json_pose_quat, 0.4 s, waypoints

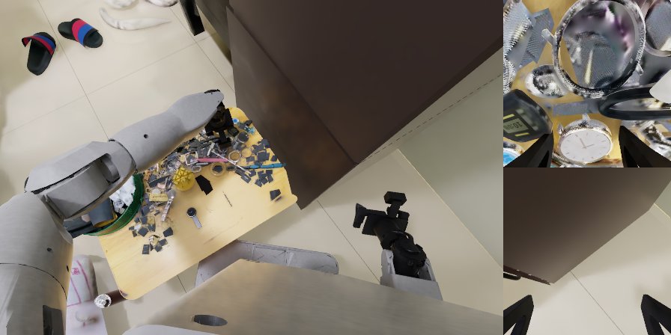R 325 -279 127, 68 -1 -73, 0 -100 1, 89. L 576 252 14, 8 4 -100, -45 89 0, 54. Base. Head 9 72. Camera 153 68 878, 32 4 -95, 14 -99 0
{"right": {"position": [0.325, -0.279, 0.127], "rotation": [0.005, 0.931, 0.003, 0.364], "gripper": 0.089}, "left": {"position": [0.576, 0.252, 0.014], "rotation": [0.045, -0.231, 0.972, 0.011], "gripper": 0.054}, "base": [0.000, 0.000, 0.000], "head": [0.151, 1.255]}

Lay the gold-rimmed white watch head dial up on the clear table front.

{"right": {"position": [0.325, -0.279, 0.126], "rotation": [0.009, 0.932, 0.007, 0.363]}, "left": {"rotation": [0.042, -0.235, 0.971, 0.011], "gripper": 0.048}, "base": [0.000, 0.000, -0.001]}
